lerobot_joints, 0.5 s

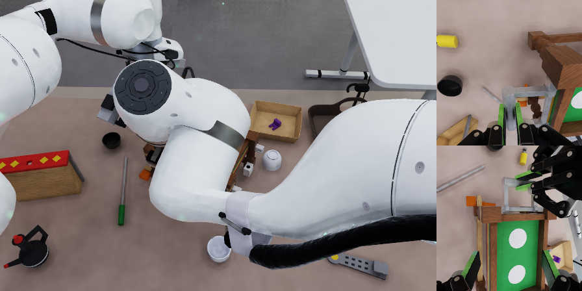R joints 50 5 2 -112 -31 136 0, 476 61 188, 49 3 -87, 83 -34 45, 88. L joints -42 30 24 -78 -13 90 10, 573 143 131, -27 6 -96, -41 -91 6, 16. Camera 12 -52 743, 63 2 -78, 3 -100 0
{"right_j1.pos": 49.6, "right_j2.pos": 5.1, "right_j3.pos": 1.7, "right_j4.pos": -112.2, "right_j5.pos": -30.9, "right_j6.pos": 135.7, "right_j7.pos": -0.3, "right_grip.pos": 100, "left_j1.pos": -41.6, "left_j2.pos": 29.8, "left_j3.pos": 23.9, "left_j4.pos": -77.7, "left_j5.pos": -13.3, "left_j6.pos": 90.1, "left_j7.pos": 9.7, "left_grip.pos": 19}

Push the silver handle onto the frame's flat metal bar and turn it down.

{"right_j1.pos": 49.6, "right_j2.pos": 5.1, "right_j3.pos": 1.7, "right_j4.pos": -112.2, "right_j5.pos": -30.9, "right_j6.pos": 135.7, "right_j7.pos": -0.3, "right_grip.pos": 100, "left_j1.pos": -35.1, "left_j2.pos": 31.0, "left_j3.pos": 21.6, "left_j4.pos": -77.7, "left_j5.pos": -23.3, "left_j6.pos": 88.7, "left_j7.pos": 17.6, "left_grip.pos": 0}
